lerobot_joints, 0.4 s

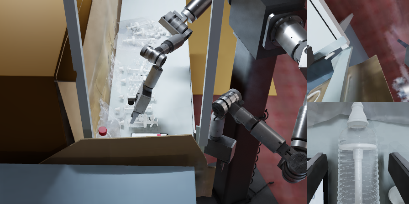R joints 150 -107 -128 -49 12 80 65, 584 34 45, 47 12 -87, -32 -90 -29, 51. L joints 34 45 -29 -115 -68 103 76, 382 427 111, 2 2 -100, -68 73 -1, 80. Camera 938 1455 1548, -22 -69 -69, -95 30 0
{"right_j1.pos": 149.7, "right_j2.pos": -107.5, "right_j3.pos": -128.3, "right_j4.pos": -49.4, "right_j5.pos": 12.3, "right_j6.pos": 80.1, "right_j7.pos": 64.5, "right_grip.pos": 64, "left_j1.pos": 34.5, "left_j2.pos": 45.4, "left_j3.pos": -29.5, "left_j4.pos": -115.1, "left_j5.pos": -67.9, "left_j6.pos": 103.2, "left_j7.pos": 75.5, "left_grip.pos": 100}

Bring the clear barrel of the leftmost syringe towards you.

{"right_j1.pos": 150.4, "right_j2.pos": -107.7, "right_j3.pos": -129.4, "right_j4.pos": -45.6, "right_j5.pos": 13.1, "right_j6.pos": 76.9, "right_j7.pos": 64.7, "right_grip.pos": 15, "left_j1.pos": 34.5, "left_j2.pos": 45.4, "left_j3.pos": -29.5, "left_j4.pos": -115.1, "left_j5.pos": -67.9, "left_j6.pos": 103.2, "left_j7.pos": 75.5, "left_grip.pos": 100}
